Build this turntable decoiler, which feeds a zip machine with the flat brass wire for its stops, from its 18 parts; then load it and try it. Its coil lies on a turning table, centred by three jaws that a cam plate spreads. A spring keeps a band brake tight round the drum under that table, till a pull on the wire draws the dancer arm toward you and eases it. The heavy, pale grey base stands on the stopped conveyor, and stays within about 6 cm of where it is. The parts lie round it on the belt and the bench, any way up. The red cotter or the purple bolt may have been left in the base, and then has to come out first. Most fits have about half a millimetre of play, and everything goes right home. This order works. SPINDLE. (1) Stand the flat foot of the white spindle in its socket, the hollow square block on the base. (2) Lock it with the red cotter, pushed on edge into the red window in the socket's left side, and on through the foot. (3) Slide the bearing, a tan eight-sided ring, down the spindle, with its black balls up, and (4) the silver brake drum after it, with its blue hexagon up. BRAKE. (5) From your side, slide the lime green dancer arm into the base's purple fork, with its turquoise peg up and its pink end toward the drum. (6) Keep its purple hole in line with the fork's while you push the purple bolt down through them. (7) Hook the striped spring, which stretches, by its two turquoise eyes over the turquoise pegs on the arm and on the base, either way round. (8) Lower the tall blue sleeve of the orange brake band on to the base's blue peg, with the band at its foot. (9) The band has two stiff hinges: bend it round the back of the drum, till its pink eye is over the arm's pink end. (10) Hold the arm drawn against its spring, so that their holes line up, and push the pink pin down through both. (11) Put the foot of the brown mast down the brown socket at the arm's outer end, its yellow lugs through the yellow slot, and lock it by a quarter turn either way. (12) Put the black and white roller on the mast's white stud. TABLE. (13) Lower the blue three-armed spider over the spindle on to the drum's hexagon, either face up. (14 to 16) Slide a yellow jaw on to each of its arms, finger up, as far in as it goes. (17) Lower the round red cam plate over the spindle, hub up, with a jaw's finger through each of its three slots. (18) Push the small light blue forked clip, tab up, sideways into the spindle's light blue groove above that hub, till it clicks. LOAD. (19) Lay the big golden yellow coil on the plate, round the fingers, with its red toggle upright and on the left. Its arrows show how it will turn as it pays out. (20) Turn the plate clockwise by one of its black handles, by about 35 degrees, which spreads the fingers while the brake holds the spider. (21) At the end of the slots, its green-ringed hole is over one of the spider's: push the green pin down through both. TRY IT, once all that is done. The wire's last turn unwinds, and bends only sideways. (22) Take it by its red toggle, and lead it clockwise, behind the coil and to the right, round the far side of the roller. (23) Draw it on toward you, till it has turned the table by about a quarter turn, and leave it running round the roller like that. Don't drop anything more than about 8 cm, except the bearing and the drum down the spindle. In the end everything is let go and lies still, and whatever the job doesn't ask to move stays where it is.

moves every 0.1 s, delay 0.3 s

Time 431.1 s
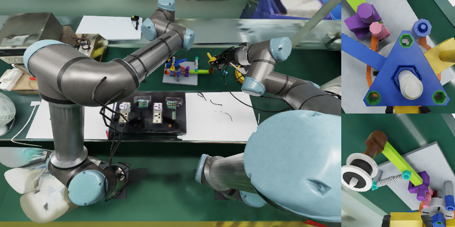C568 R556637383457571555437520425036 L496664409499600498439498421032

L500475500
L500475500
L500476500
L501476500
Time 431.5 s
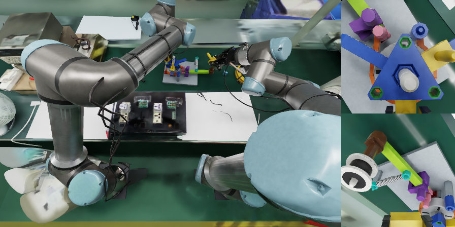C568 R556637383457571555437520425036 L496659409499600498439498421032

L501476501
L501477501
L501482501
L500488500
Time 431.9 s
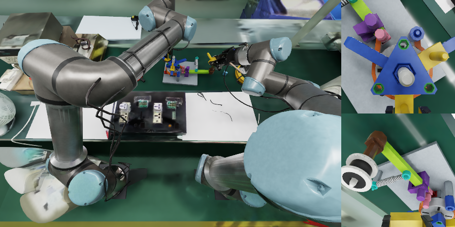C568 R556637383457571555437520425036 L496654409499600498439498421032

L500493500
L500496500
L500497500
L500498500
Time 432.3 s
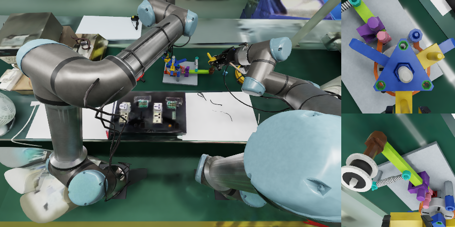C568 R556637383457571555437520425036 L496649409499600498439498421032

hold
hold
hold
hold
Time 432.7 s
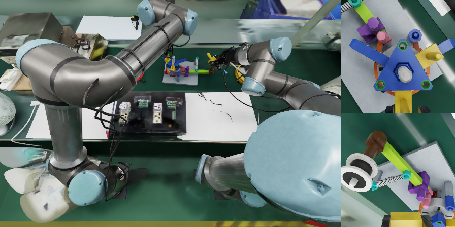C568 R556637383457571555437520425036 L496649409499600498439498421032

hold
L503499500500502499500
L509494498499506497500
L518487496497513494500
L529479493496520490500
L538471490495528486500
L546465487495534483500
L552458484495539480500
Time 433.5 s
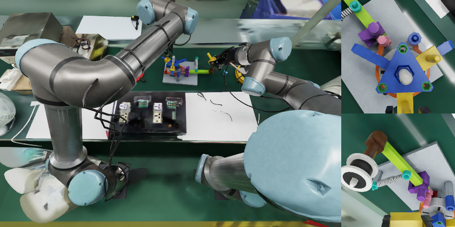C568 R556637383457571555437520425036 L498646408502600498435499424031

L554453482497542478500
L554450480498542477500
L550450480500540476500
L545453481501536478500
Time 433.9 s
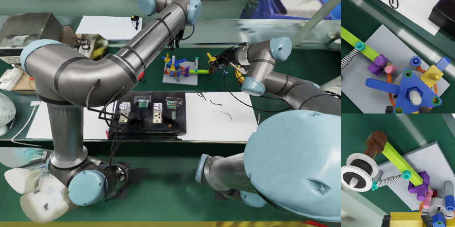C568 R556637383457571555437520425036 L508638406514599492418507443031

L537460483501530481500
L528470487501523485500
L518482492501515491500
L511491495500509495500
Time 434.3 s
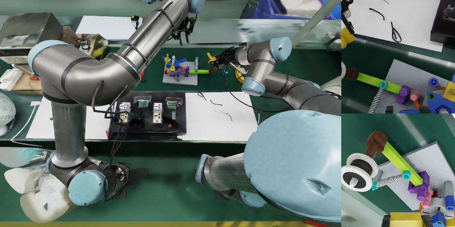C568 R556637383457571555437520425036 L520625401529595484407524473031

L506497498500505497500
L503500499
L502502500
L501503500
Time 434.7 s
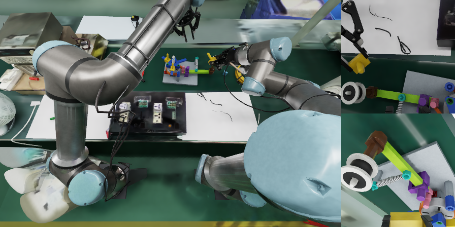C568 R556637383457571555437520425036 L525619399535592481406533488031

L500503500
L500503500
L499502500
hold
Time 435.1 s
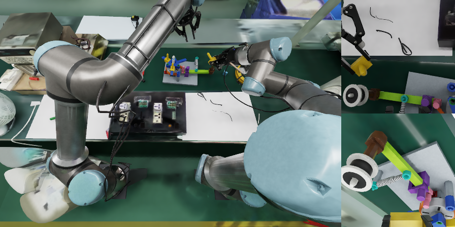C568 R556637383457571555437520425036 L526618399536591480407534490031

hold
hold
hold
hold
hold
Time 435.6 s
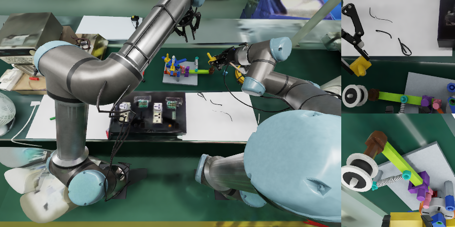C568 R556637383457571555437520425036 L526619399536591479407534489031

hold
L502499500500501499500
L508502498501505496500
L516506496502511492500
L526511493503519486500
L534516489505526481500
L541519486507531476500
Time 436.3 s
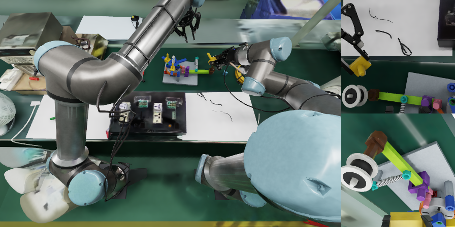C568 R556637383457571555437520425036 L526619399536591479407535491031

L545520484509534473500
L546520482510536470500
L545519482512535469500
L541517482512533469500
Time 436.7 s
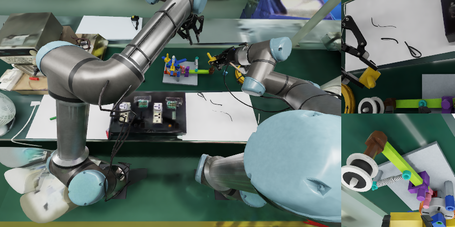C568 R556637383457571555437520425036 L534622397545586475413548510031

L536514483512530471500
L530511485511525475500
L522508488508518481500
L515506492506512488500
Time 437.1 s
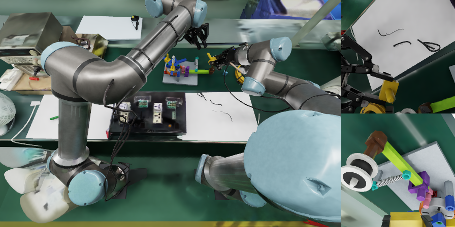C568 R556637383457571555437520425036 L544626393557576468434565538031

L509504495503507493500
L505503497502503496500
L503503498
L502502499
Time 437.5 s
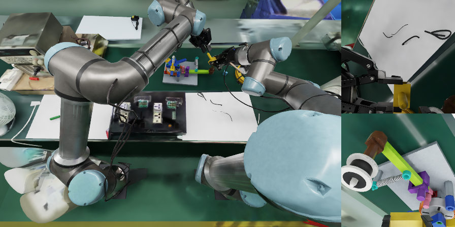C568 R556637383457571555437520425036 L550628390563568463454571553031

hold
hold
hold
hold
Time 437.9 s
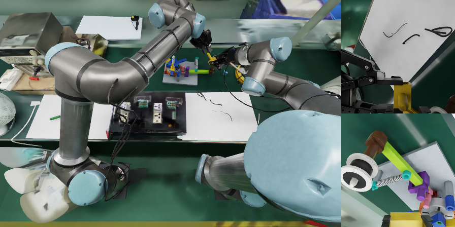C568 R556637383457571555437520425036 L551629389564567463457572554031

hold
hold
hold
hold
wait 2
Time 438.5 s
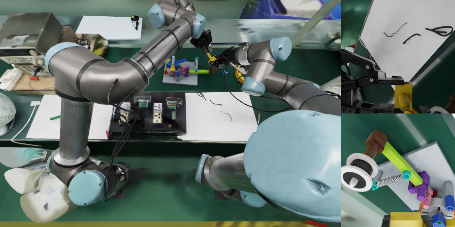C568 R556637383457571555437520425036 L551629389565567463457572555031

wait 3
L502505497500500500505
L504508493500500501505
L506511491500500501505
L507512489500500501505
L508512489
L508512490
L508511491
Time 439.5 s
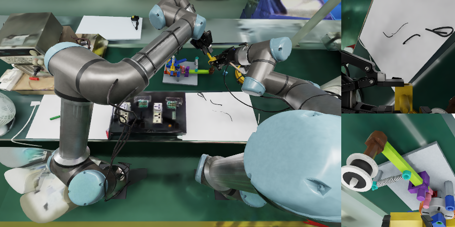C568 R556637383457571555437520425036 L552630388564567463456572555035

L507511492
L507510493
L506509494
L506508494
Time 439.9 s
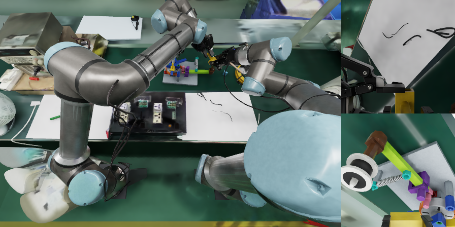C568 R556637383457571555437520425036 L553633386564568463456571555036

L505507495
L505506495
L504505496
L504505496
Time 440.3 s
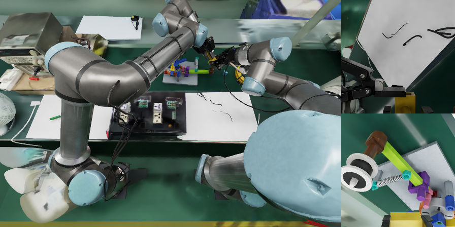C568 R556637383457571555437520425036 L555635385564568463456571555036

L503505497
L503505497
L503504497
L503504497
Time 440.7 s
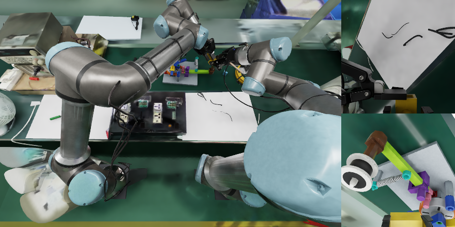C568 R556637383457571555437520425036 L556636384564568463456571555036

L503504497
L503504497
L503504498
L503504498
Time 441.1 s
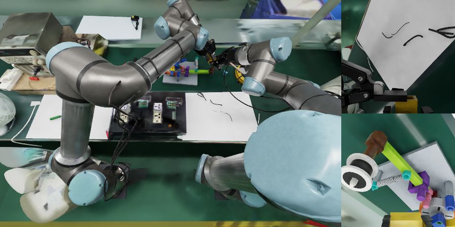C568 R556637383457571555437520425036 L557637383564568463456571555036

L503505498
L503505498
L503506498
L503506498
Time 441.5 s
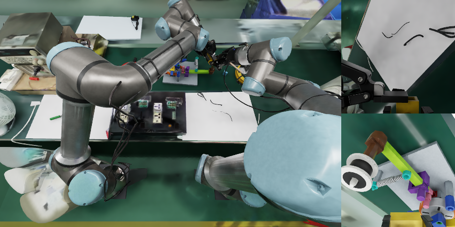C568 R556637383457571555437520425036 L557637383564568463456571555036

L502506498499500500463
L501505498499500500463
L501505498499500501463
L501505499
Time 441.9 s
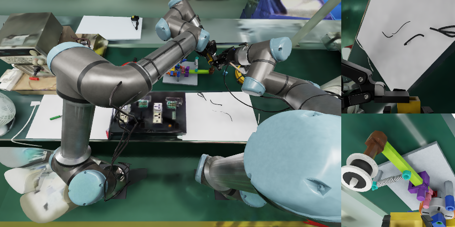C568 R556637383457571555437520425036 L558637382564568464456571555036

L501504498499501500471
L502503497499501500474
L502503497499501500474
L502503497499501500474
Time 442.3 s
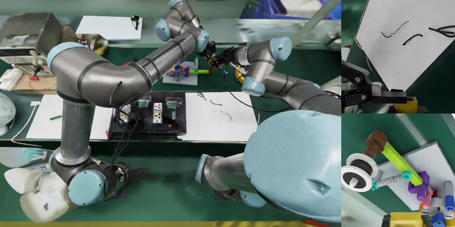C568 R556637383457571555437520425036 L558638383564568464456571555026

L502502497
L502502497
L502502498
L502502498
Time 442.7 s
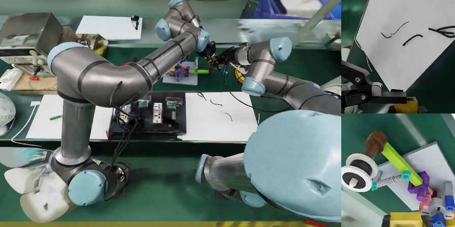C568 R556637383457571555437520425036 L558638383564568463456571555025

L502502498
L502502498
L502502498
L502502498
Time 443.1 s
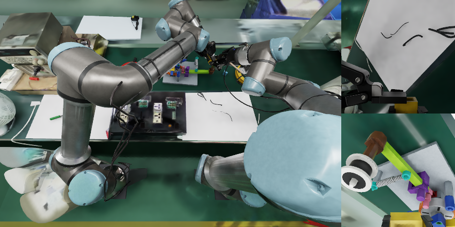C568 R556637383457571555437520425036 L558638383564568463456571555025

L502502498
L502502498
L502502498
L502502498
L502502498
L502502498
L502502498
L502502498
L502502498
R500500500500500500515 L502502498
R500500500500500500515 L502502498
R500500500500500500515 L502502498
R500500500500500500515 L502502498
R500500500500500500513 L502502498
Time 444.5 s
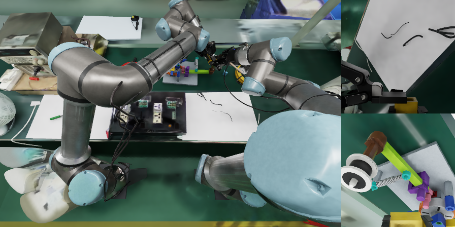C568 R556637383457571555437520425036 L558638383564568463456571555025

L501503499
L501503499
L501503499
L500502499
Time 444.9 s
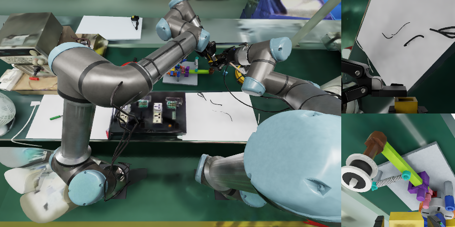C568 R556637383457571555437520425051 L558638382564568463456571555025

L500502500
hold
hold
R503496497
R505491494
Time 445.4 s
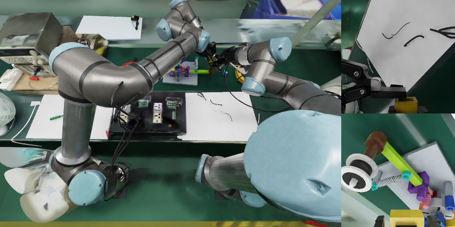C568 R556637383457571555437520425050 L558638382564567462456572555025

R508487490
R509483488
R508486489
R508485489
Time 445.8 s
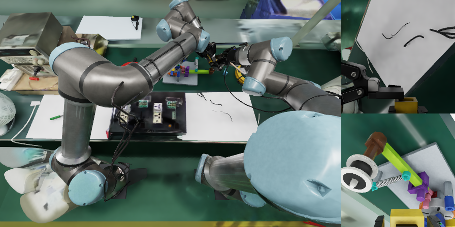C568 R557637382457572555437520425050 L558639382564567462456572554025

R508485488
R509484487
R508486489
R506490492
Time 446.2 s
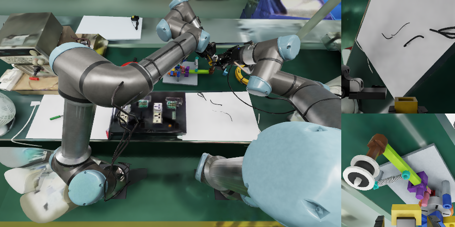C568 R559633379457571555437520425050 L558639382564567462456572554025

R503493495
R502496497
R501498499
hold
